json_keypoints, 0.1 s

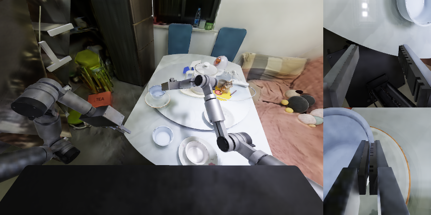R 734 -23 123, 60 47 -65, 41 -87 -27, 3. L 389 171 151, 1 -47 -88, -23 -86 45, 36. Base. Head 0 50. Camera 144 0 622, 64 0 -77, 0 -100 0
{"right": {"points": [662.5, -80.5, 201.1, 729.3, -13.6, 126.3, 738.5, -33.4, 120.3]}, "left": {"points": [387.5, 227.2, 257.0, 382.9, 147.2, 163.4, 395.6, 195.2, 138.3]}, "base": [0.0, 0.0, 0.000], "head": [0.000, 0.871]}

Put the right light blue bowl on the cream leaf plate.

{"right": {"points": [662.5, -80.3, 200.7, 730.2, -14.6, 125.8, 738.3, -32.1, 120.5]}, "left": {"points": [387.4, 227.2, 256.9, 382.8, 147.0, 163.5, 395.5, 195.4, 138.1]}}
